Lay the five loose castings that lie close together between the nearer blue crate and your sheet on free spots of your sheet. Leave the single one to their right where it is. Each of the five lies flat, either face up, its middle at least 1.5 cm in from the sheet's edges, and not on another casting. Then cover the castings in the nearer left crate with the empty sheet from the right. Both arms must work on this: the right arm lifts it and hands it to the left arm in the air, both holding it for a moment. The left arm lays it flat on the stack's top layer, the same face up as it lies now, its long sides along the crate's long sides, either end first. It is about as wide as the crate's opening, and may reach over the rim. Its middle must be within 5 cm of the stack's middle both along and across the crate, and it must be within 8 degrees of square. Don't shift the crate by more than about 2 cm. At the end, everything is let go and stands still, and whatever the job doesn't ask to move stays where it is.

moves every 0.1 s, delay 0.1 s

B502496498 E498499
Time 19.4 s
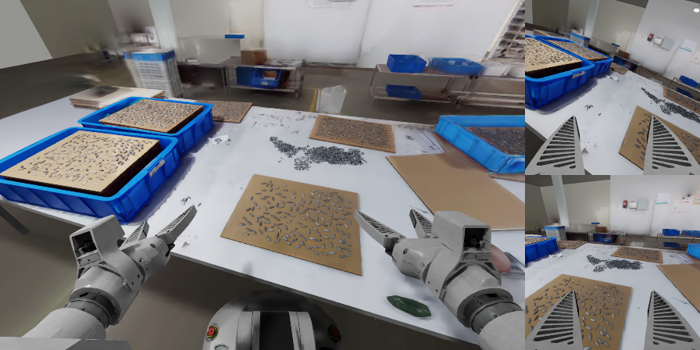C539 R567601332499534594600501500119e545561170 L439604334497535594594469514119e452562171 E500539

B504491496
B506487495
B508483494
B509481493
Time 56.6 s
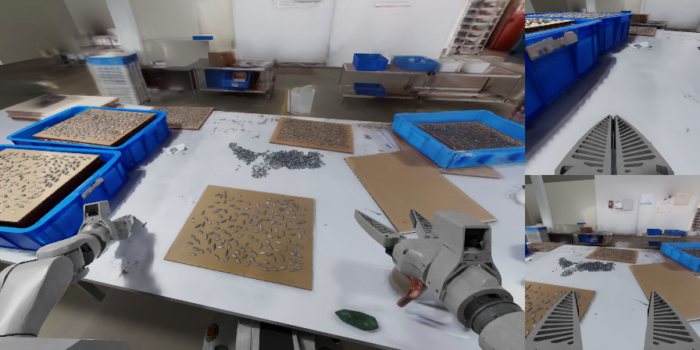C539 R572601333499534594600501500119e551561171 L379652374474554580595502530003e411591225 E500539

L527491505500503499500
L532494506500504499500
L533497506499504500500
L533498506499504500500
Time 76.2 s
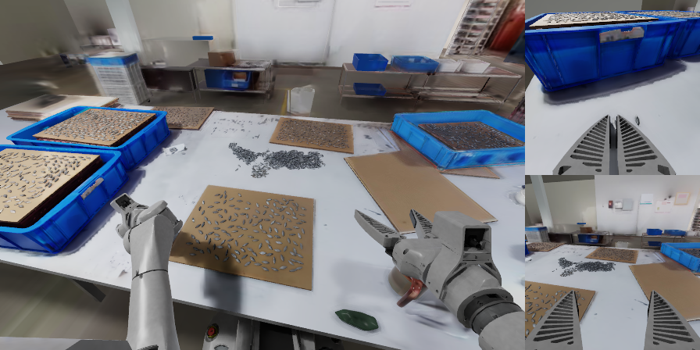C539 R572601333499534594600501500119e551561171 L376654368425555538546502589009e450604249 E500539

L499503503
L499503502
L500503502
L500503501
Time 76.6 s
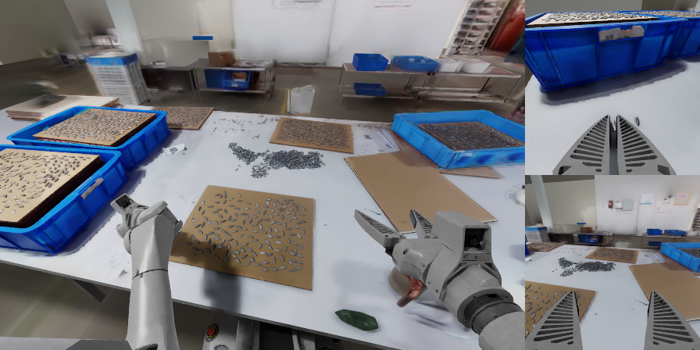C539 R572601333499534594600501500119e551561171 L376654368425555538546502589009e450604250 E500539

L500503501
L501503501
L501503501
L501503501
L501503501
L501503500
L501503500
L501503501
L501503501
L501503500
L501503500
L501503501
L501503501500500500495
L501503500500500500495
L500503499500500500495
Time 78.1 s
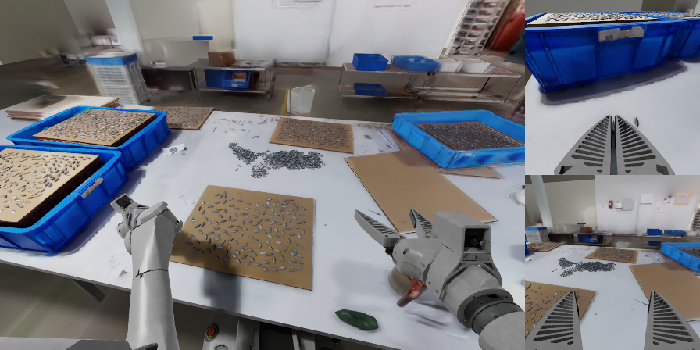C539 R572601333499534594600501500119e551561171 L375654369425554538546501589004e450604250 E500539

L501503499
L501502500
L501502500
L501503500499500500508
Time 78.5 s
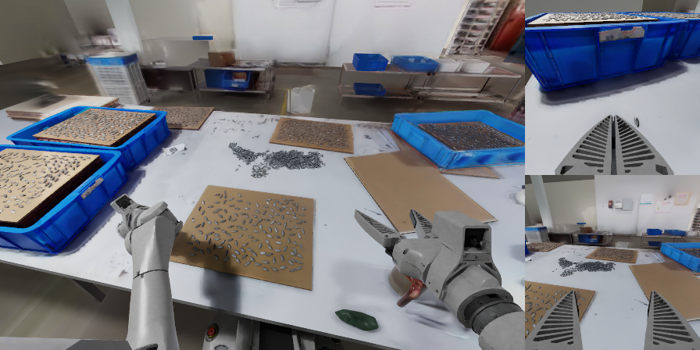C539 R572601333499534594600501500119e551561171 L375654369425554538546501589002e450604250 E500539

L501503500
L501498500
L501493500
L511489501500501500500
L520487503500502500500
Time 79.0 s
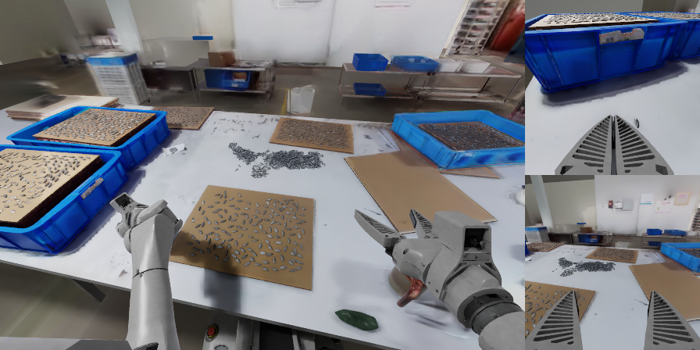C539 R572601333499534594600501500119e551561171 L376652369425554538546501589002e451604250 E500539

L528492502499503500500
L532494501499503500500
L535498501
L534499501499502500500
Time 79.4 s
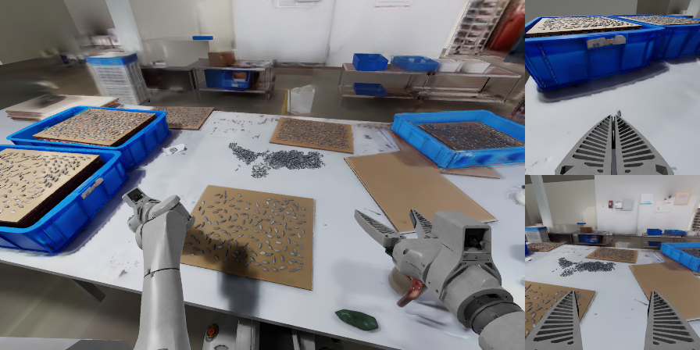C539 R572601333499534594600501500119e551561171 L388649371427554541549501587002e455603249 E500539

L534499502500503500500
L533499502500503500500
L533500501499502500500
L533500502499502500500
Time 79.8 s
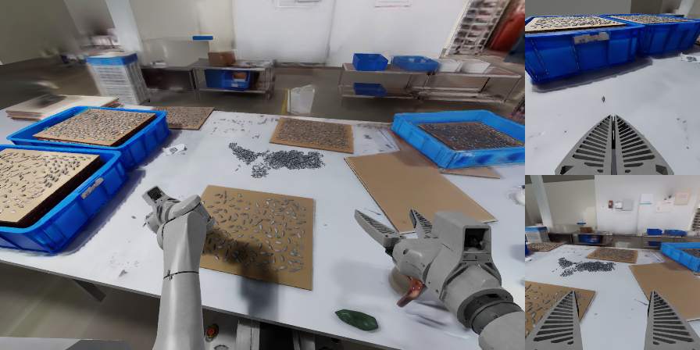C539 R572601333499534594600501500119e551561171 L402648372429555544553501585002e460603248 E500539

L534501502500503500500
L534502502500503501500
L533503501499502501500
L534503502499502500500
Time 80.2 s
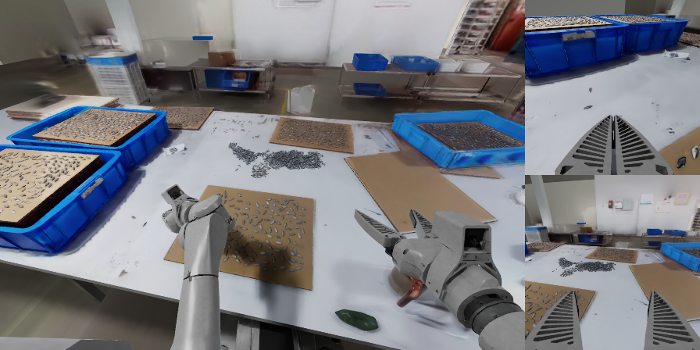C539 R572601333499534594600501500119e551561171 L417647373430554547556501583002e464602247 E500539

L534503503500503500500
L533504502
L519503500499501500500
L516503501499502500500
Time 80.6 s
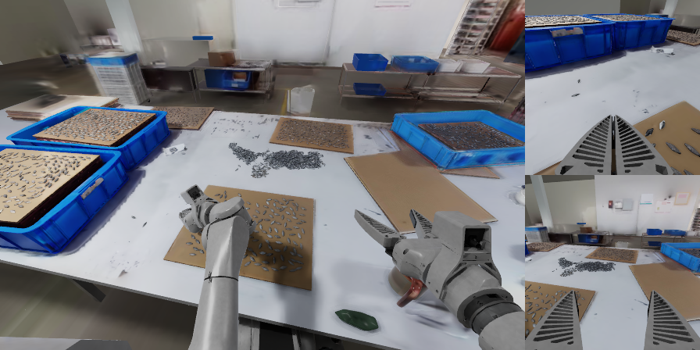C539 R572601333499534594600501500119e551561171 L430648375432554549559501581002e468601247 E500539

L518502501
L520503501
L513503500500501501500
L510502502
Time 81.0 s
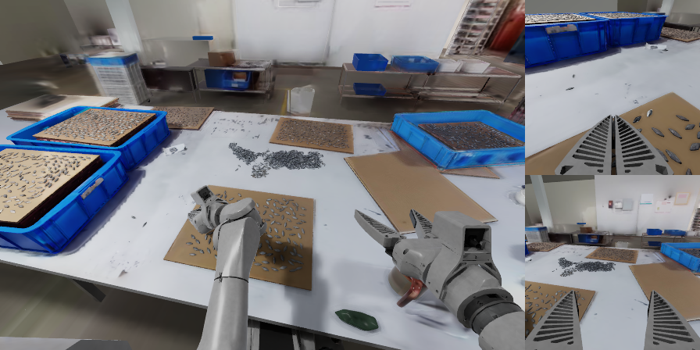C539 R572601333499534594600501500119e551561171 L437649375433555550561501579002e470601248 E500539

L508504501
L508504501500501500500
L507502501
L506502501
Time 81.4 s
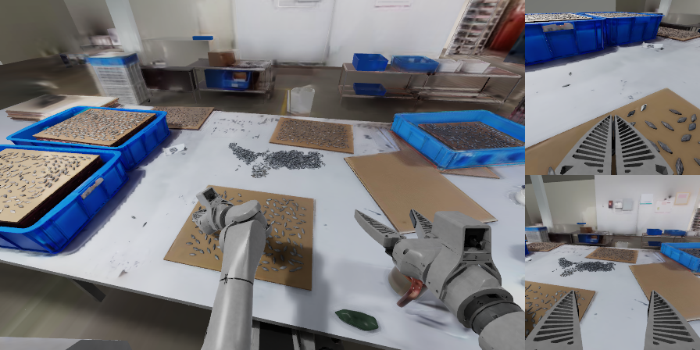C539 R572601333499534594600501500119e551561171 L440651375434555551562501579002e471600248 E500539

L505502500
L502502500
L501504500
L500505500
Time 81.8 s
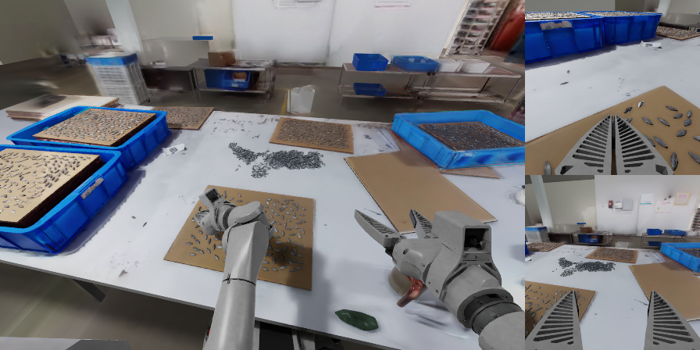C539 R572601333499534594600501500119e551561171 L442652376434555551562501579002e471600248 E500539

L499502501e494502501
L498500501e494502501
hold
hold
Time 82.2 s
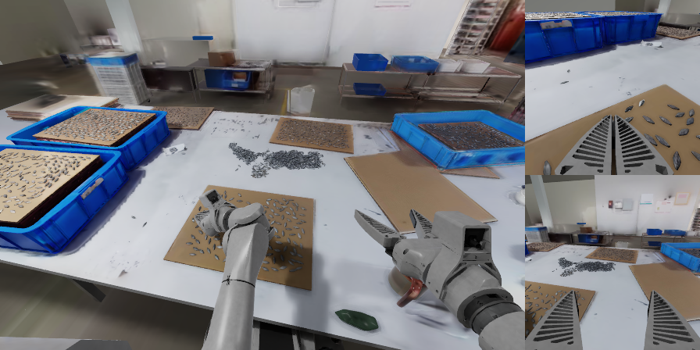C539 R572601333499534594600501500119e551561171 L441653375434554551562501579002e470601248 E500539

hold
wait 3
L500495500500501500516
L500491500500501500516
L489491499499499500510
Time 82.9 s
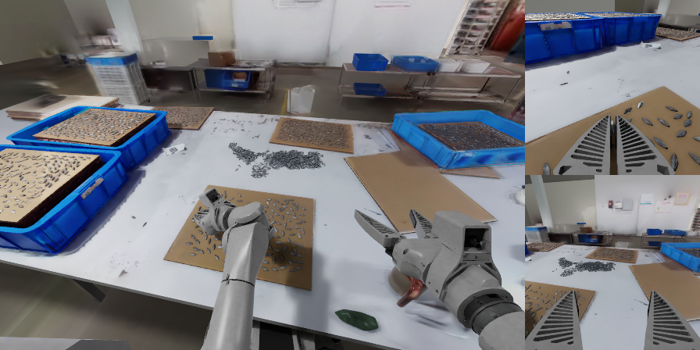C539 R572601333499534594600501500119e551561171 L442651376434554552562501578012e470601248 E500539

L479492498
L470493499500497500500
L467496500500497500500
L466497501500497500500
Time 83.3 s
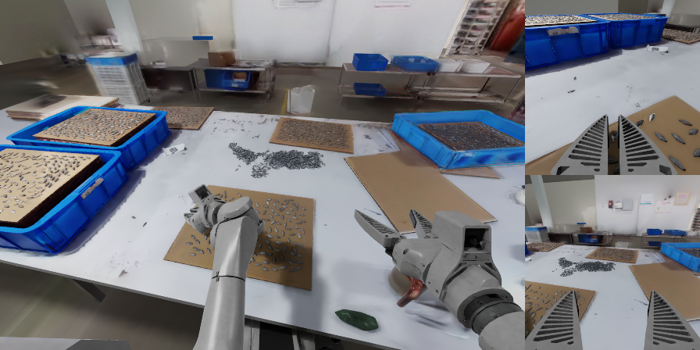C539 R572601333499534594600501500119e551561171 L433648375432554549559501580016e469601248 E500539

L466497502500497500500
L466499502500497500500
L466499501500498500500
L467499501500498500500
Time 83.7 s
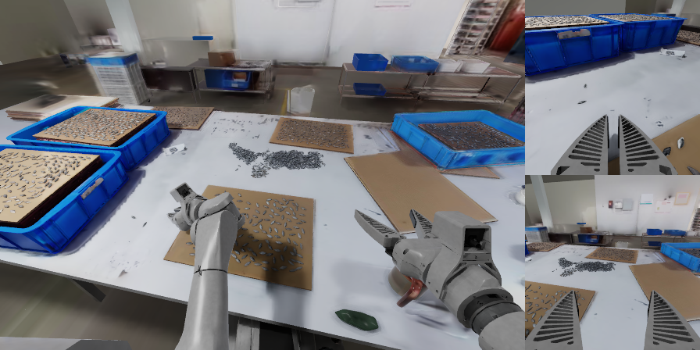C539 R572601333499534594600501500119e551561171 L419648375430555546555501583016e465602250 E500539

L466500501500497500500
L466501502500497500500
L467501502500498500500
L467502502500498500500
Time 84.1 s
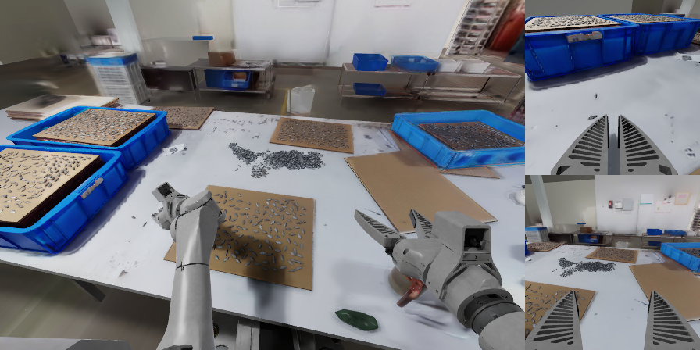C539 R572601333499534594600501500119e551561171 L404648375428555543551501586016e460603252 E500539

L469502501500498500500
L481502501
L485503501500499500500e499499505
L484504501e499499506
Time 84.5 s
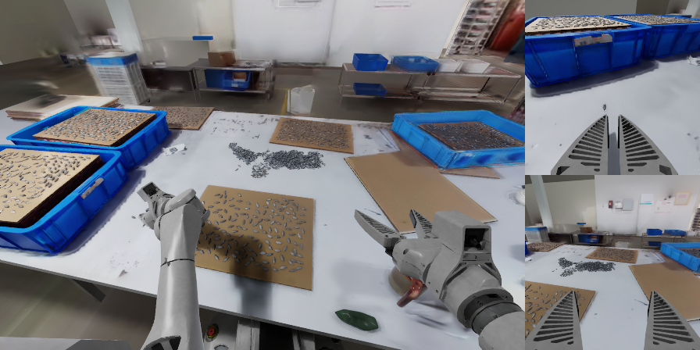C539 R572601333499534594600501500119e551561171 L394649375427554541549501587016e457603254 E500539

L484502501499498500500
L486502500
L490501500
L492503499
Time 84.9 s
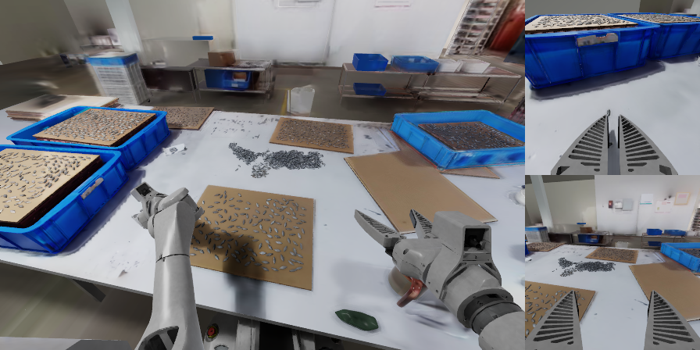C539 R572601333499534594600501500119e551561171 L388649376426555539547501588016e456603256 E500539

L493504500
L494504500500500500500
L495503501
L495503501
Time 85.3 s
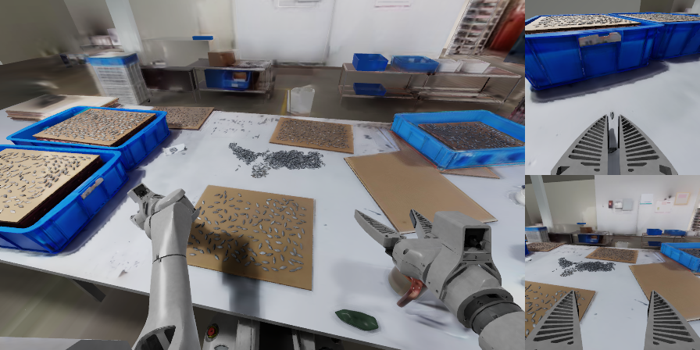C539 R572601333499534594600501500119e551561171 L386651375426555538547501588016e455603256 E500539

L494503501
L495503501500499500500
L497502501
hold
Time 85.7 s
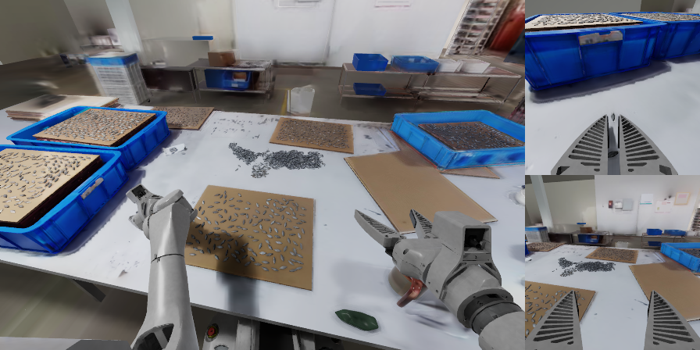C539 R572601333499534594600501500119e551561171 L384651376426555538546501589016e454603256 E500539

L498500498
L498500498
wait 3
L495502502500500500495
L491504504500500500495
L494503506
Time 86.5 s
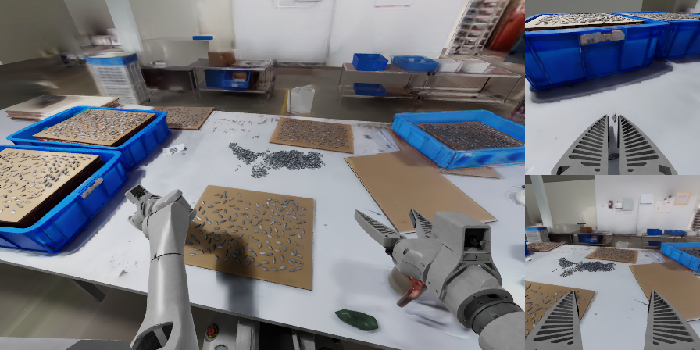C539 R572601333499534594600501500119e551561171 L383652376425555537546502589013e453603257 E500539

L496502507
L496502507
L497501505
L498502505
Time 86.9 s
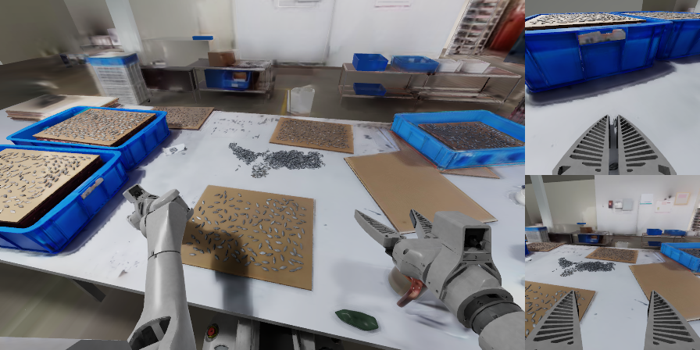C539 R572601333499534594600501500119e551561171 L380653377425555537546502589012e452602258 E500539

L498504505
L498504505
L499503504
L500503503
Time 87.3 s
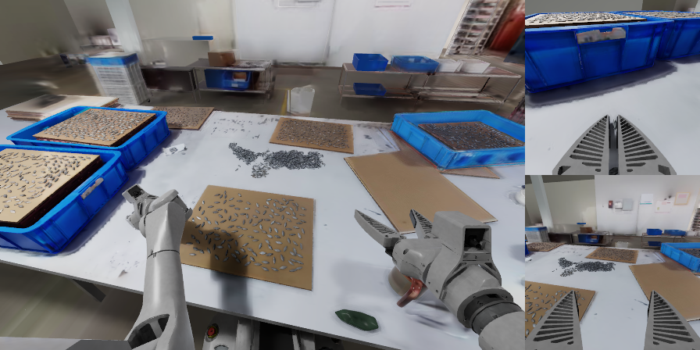C539 R572601333499534594600501500119e551561171 L379654378425555537546502589012e451602259 E500539

L501503503
L501504503
L501503503
L501503502
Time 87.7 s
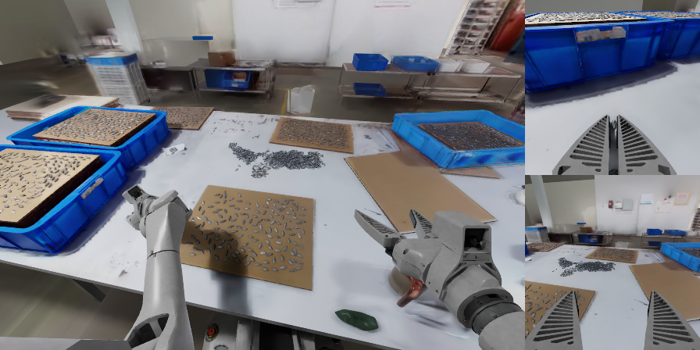C539 R572601333499534594600501500119e551561171 L379654378425554538545501589011e451602259 E500539

L501503502
L502503502
L502503501
L502503501
L502503501
L502503502
L502503502
L502503501
L502503501
L502503501
L502503501
L502503501500501500495
L501503501500501500495
L502502501500501500495
L502502501500501500495
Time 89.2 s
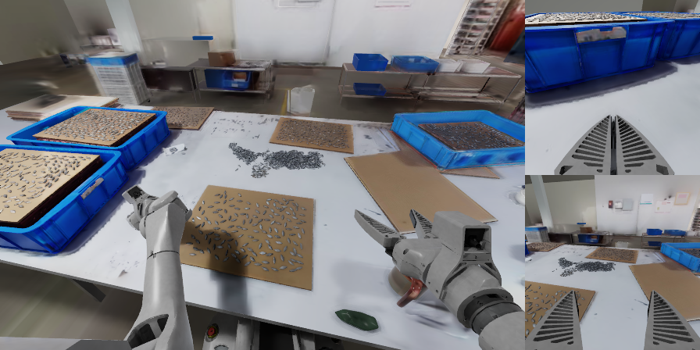C539 R572601333499534594600501500119e551561171 L379654378425554538546501589004e451602259 E500539

L502502501
L502502501
L502502501499500500508
L502502501
L502497501
L502492501
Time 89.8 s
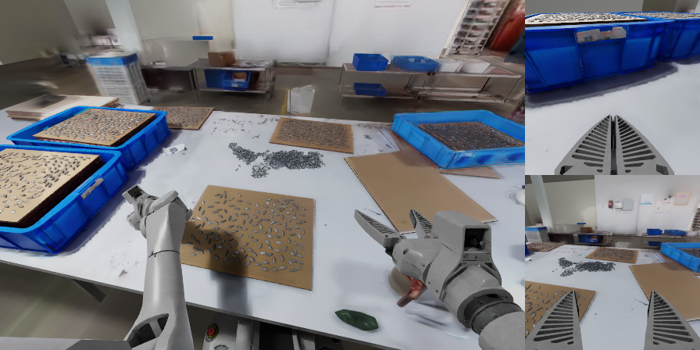C539 R572601333499534594600501500119e551561171 L379654378425554538545501589004e451602259 E500539

L511488505500502500500
L521486510500504500500
L528490512500506500500
L531494511500506500500
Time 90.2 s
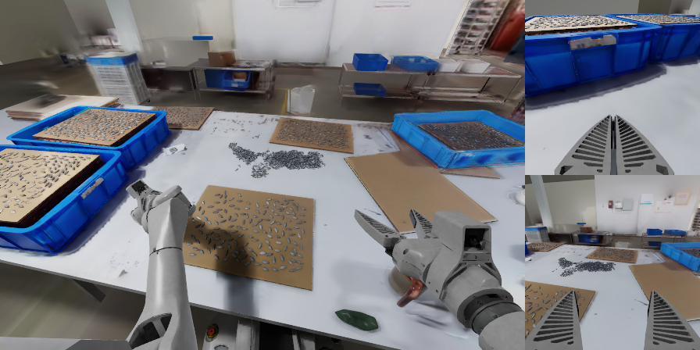C539 R572601333499534594600501500119e551561171 L385650381426554541549501587004e452602260 E500539

L533497512499506500500
L534498513499506500500
L533498512499506501500
L533499512499506501500
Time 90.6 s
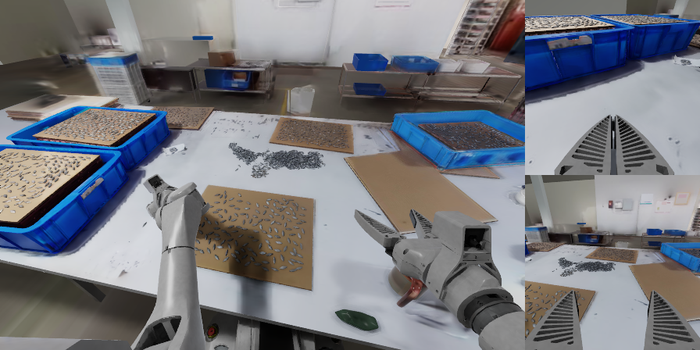C539 R572601333499534594600501500119e551561171 L398648386430554547556500583004e455602260 E500539

L533501512499506500500
L533501512499506500500
L533501512499506501500
L534501513500506501500
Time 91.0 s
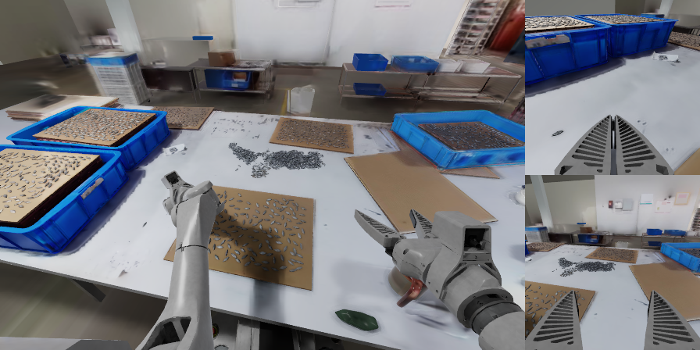C539 R572601333499534594600501500119e551561171 L412648391435555552563501578004e458601260 E500539

L533500514500506500500
L533500514500506500500
L534500516500507500500
L534501516500507500500
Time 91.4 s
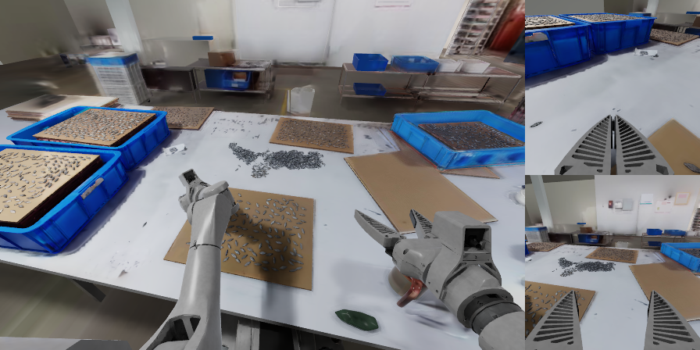C539 R572601333499534594600501500119e551561171 L425648396439555557569501572004e460601262 E500539

L520499510500504501500
L517500509501503501500
L519500510501503501500e496499506
L520501510500504500500e496499507
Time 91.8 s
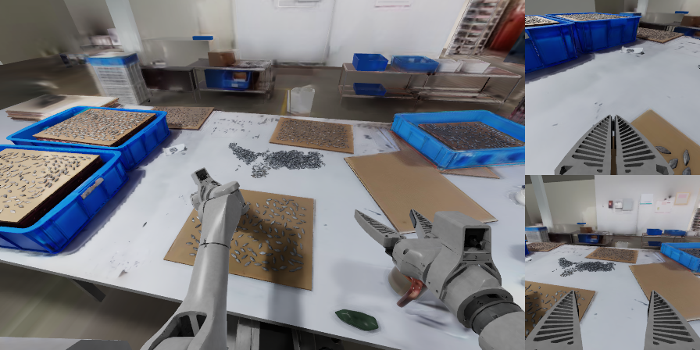C539 R572601333499534594600501500119e551561171 L435649400443555561574501568004e461600263 E500539

L511500506
L511502505
L511503505500502500500
L509502505
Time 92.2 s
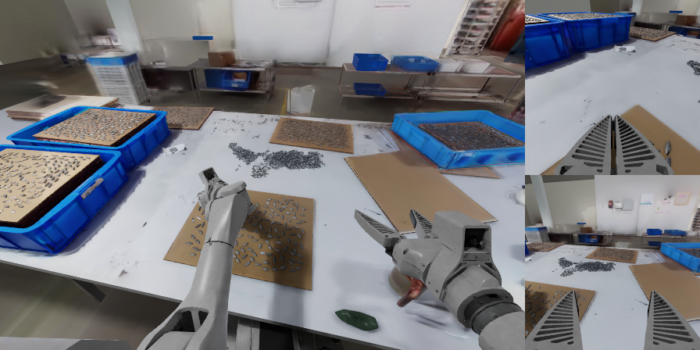C539 R572601333499534594600501500119e551561171 L440650402445555563575501566004e461600265 E500539

L508502505
L507501505501502500500
L506500504e495500502
L503502502
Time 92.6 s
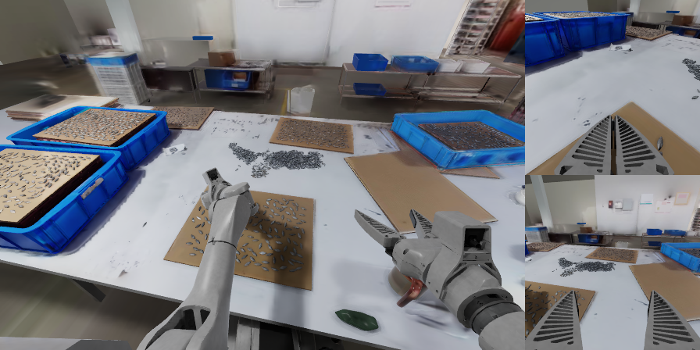C539 R572601333499534594600501500119e551561171 L443651403446555564577501564004e461599266 E500539

L500505500
L500505500
L501503501
L502501501
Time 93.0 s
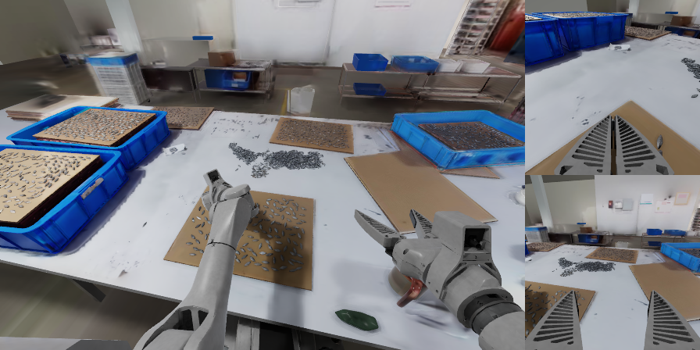C539 R572601333499534594600501500119e551561171 L443652403446554564577501564004e460600266 E500539

L502500501
L501500501
L501500502
L501500502
L502500501
L502499501
L502499501
L501499501
L502500501
L502500501
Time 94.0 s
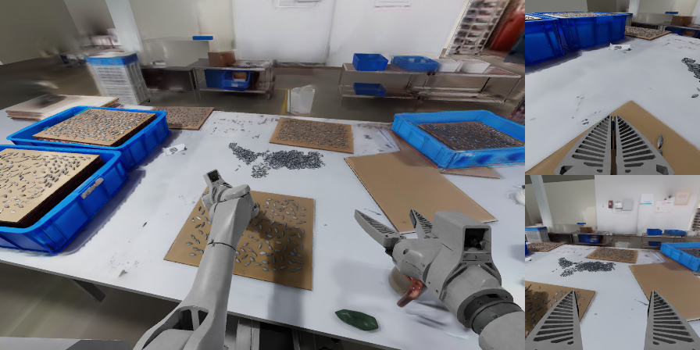C539 R572601333499534594600501500119e551562171 L443652403446554564577501564004e460600266 E500539

L502500501
R512502504500503504460 L502492501500501500514
R524504508501506508460 L502484501500501500514
R532505510501507511460 L503480501499504503509
R534505510501507511460e501527519 L505480502499508506500
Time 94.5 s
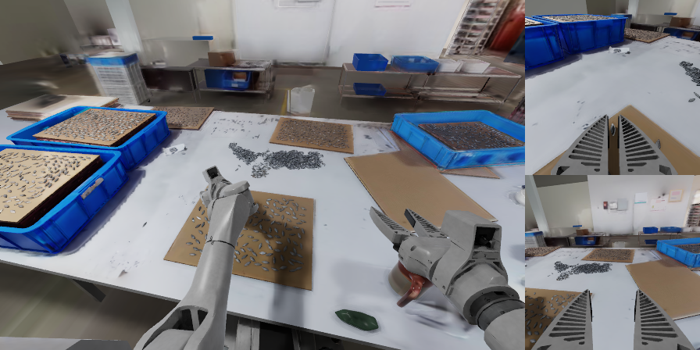C539 R578602334502533594600509495070e549566174 L443648403446554565578502563016e460600266 E500539

R534505511501508511467e508526518 L504478502500510508500
R532506511501508511491 L503476502500511509500
R532505511501508511500 L503475502499512510500
R534505511501508511500e510525522 L502474502499512510500
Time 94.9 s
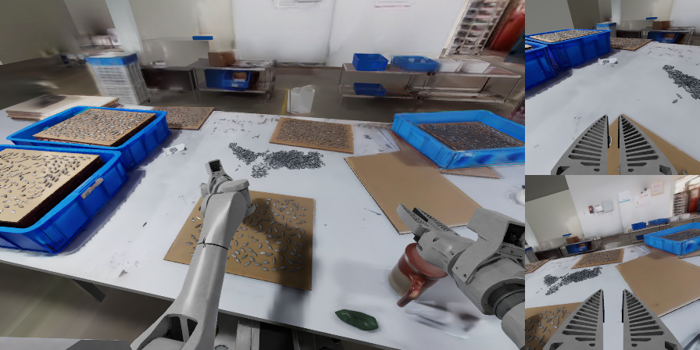C539 R591604338506533594596524485031e550576182 L446639404451549572585510551017e455601264 E500539

R534505512501508511500e517523521 L503474501500512510500
R532505512501507511500 L503475501500512510500
R532505512501507511500 L505480497500511511500e485502493
R533505511502507511500 L506482495501510512500e486502491
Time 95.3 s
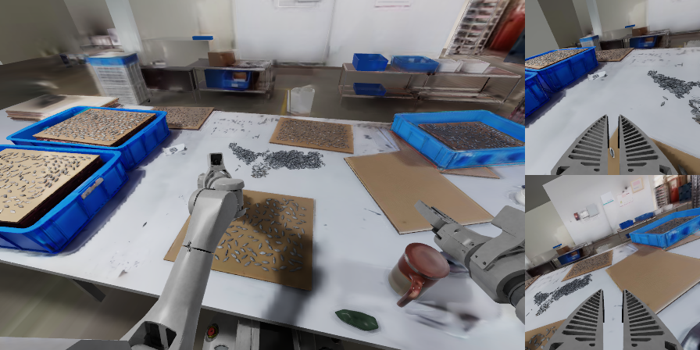C539 R605606341512533594588539475031e554586191 L447628405458542580591521537017e447601263 E500539

R533504512502507511500e516517523 L512489490501509512500
R533505512501508512500e519516522 L511491488502509513500
R533504511501507511500 L512493486502509513500
R533504512501507510500 L511492486502508513500
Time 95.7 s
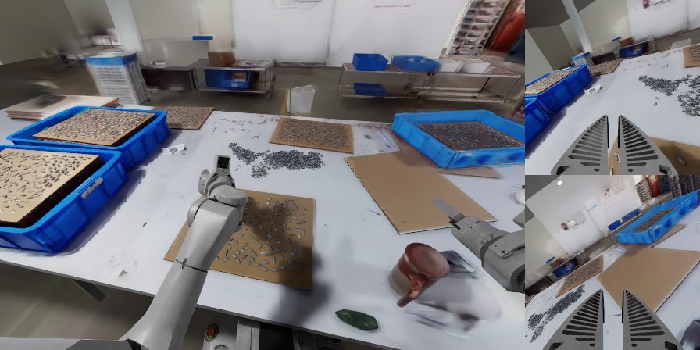C539 R618608345517533593578554467031e559593201 L452623401462533586590536526017e440602259 E500539

R533505512501507511500 L513492487502508513500
R532504512502507511500 L513492487502508513500
R533503512501507511500 L512492487502508513500
R533503512501508511500 L512493487502508513500
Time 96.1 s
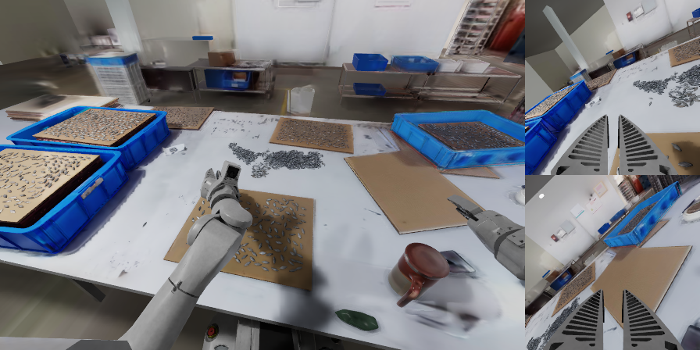C539 R631610349521535591564565460031e564599212 L457619396467524591585550517017e433601255 E500539

R533503513502507511500e516507527 L512493487502508513500
R533503512502507511500e517506525 L512493487502508513500
R536503511501508511500 L512493486502508513500
R535502512501508511500 L512493486502509513500
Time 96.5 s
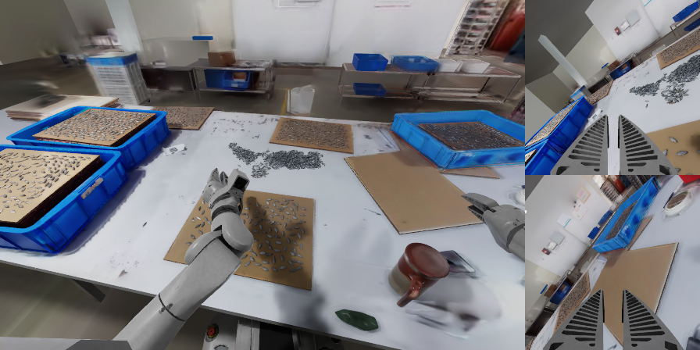C539 R644612353525537589549575455031e570602223 L462615391474515595576564510017e425598254 E500539

R535502512502508511500 L513493487502509513500
R535503511502508511500 L513492487502508513500
R535507509502507511500 L513492487502508513500
R534509508503506510500 L512490489503508513500
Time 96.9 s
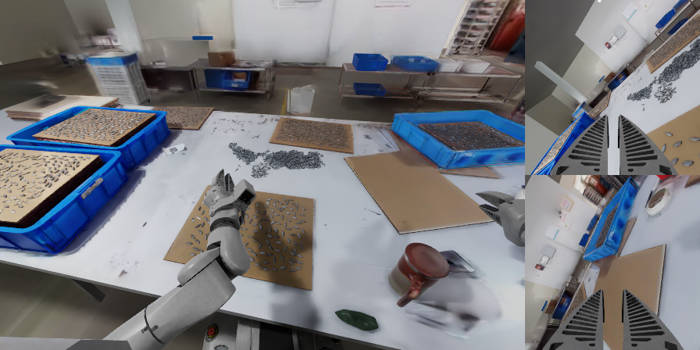C539 R657615356528540587531582452031e576603234 L468613385484509598565576504017e417595254 E500539

R533513505503506510500 L512490489503508513500
R532515504503506510500 L512490488503508513500
R531516504502505510500 L512490488503508513500
R530516503503505510500 L512490489502508513500
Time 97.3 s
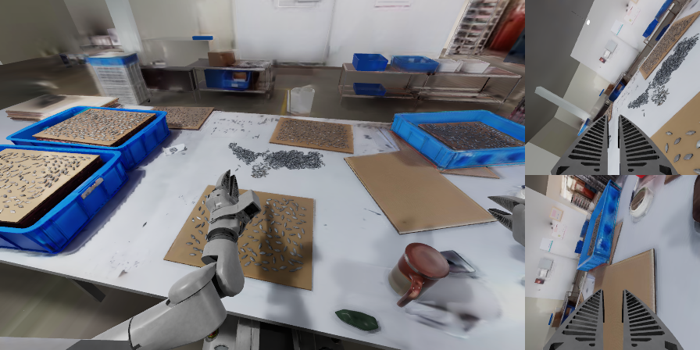C539 R670621358529542586515587453031e582602241 L473609380495503600552586501017e410590256 E500539

R530517502503505510500 L512489489502508513500
R530518503503505510500 L512488489503508513500e487489504
R531517503503505509500 L511489490504508513500e488489503
R531517503503505509500 L513494487502508513500
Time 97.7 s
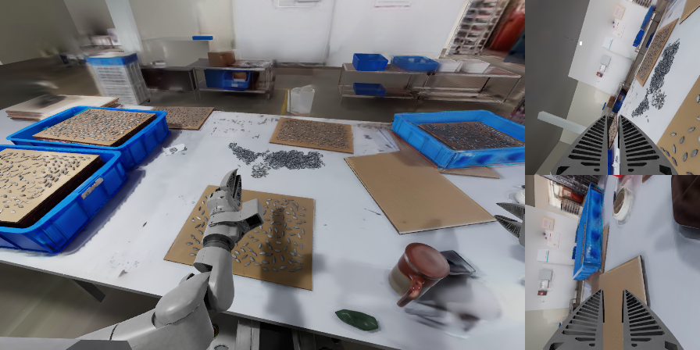C539 R681629358529543586500589455031e589599247 L478604375506499600536593499017e404585259 E500539

R529518502502505509500 L513492488502508513500
R527518503502504508500 L510488491503507512500
R518509503502503505500 L505491496503504508500
R514510502 L504493496502503507500e495495498
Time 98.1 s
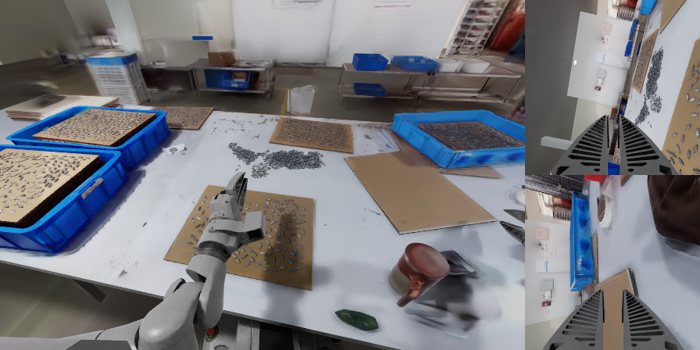C539 R691637359529544585487590458031e596596252 L484602370517498598520598499017e400580262 E500539

R512513501 L506495494502504507500e495496496
R510516501500500501500 L507499493501504506500
R507512502 L507498494500504505500
R505510502 L505496496501503504500
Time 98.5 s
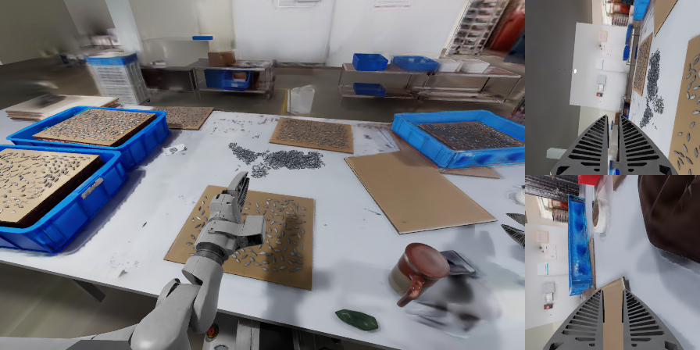C539 R696641359529543585485590459031e600593254 L486600368522497597511599500017e398579262 E500539

R504508502 L502496498501502503500e497498495
R503507502 L502498498500502503500e498500493
R502506502 L503502496
R501506501 L503501496500501502500
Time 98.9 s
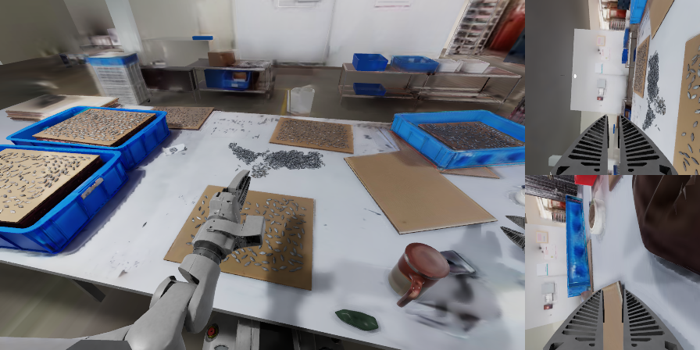C539 R698644360529543585485590459031e603591255 L487598368525497597507600501017e397577261 E500539

R501505501 L503499497
R502505501 L502500498500501502500
R502505501 L501499499
R501503501 Le499500495
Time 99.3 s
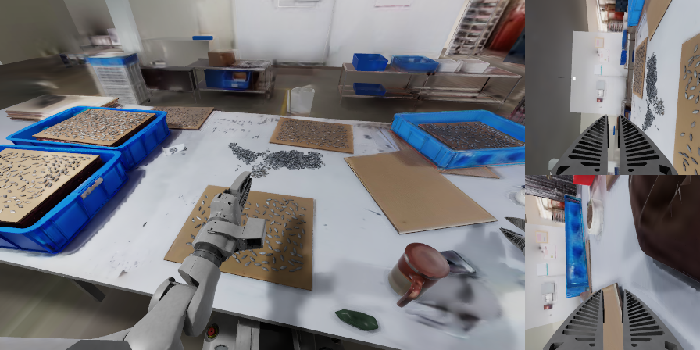C539 R698646360529543585485590459031e604590256 L488598367527498596505600501017e397577261 E500539

Le499501494
L502503499
R499501501 L501502499
hold
